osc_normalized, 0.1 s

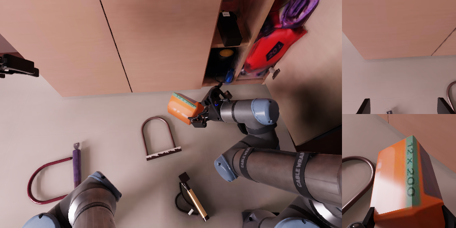R 440 -96 95, 39 58 -72, 83 -56 0, 84. L 373 384 408, 47 -2 -88, 1 -100 3, 88. Camera 72 -8 754, 48 2 -88, 1 -100 -1

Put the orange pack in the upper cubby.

[0.039, -0.031, 0.114, -0.013, -0.018, -0.100, -0.02, 0.000, 0.000, 0.000, 0.000, 0.000, 0.000, -1.00]
